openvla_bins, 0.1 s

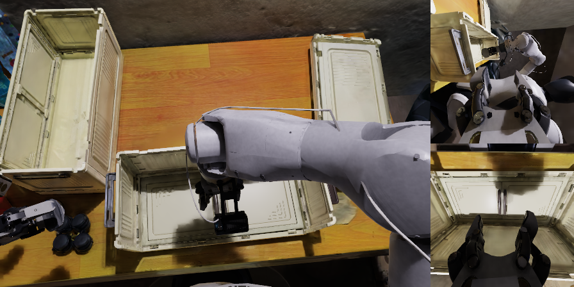R 13 136 767, 4 58 81, -99 11 -3, 67. L -304 123 601, 89 -37 27, 13 -37 -92, 50. Camera 938, 0 -35 -94

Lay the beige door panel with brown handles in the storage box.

done
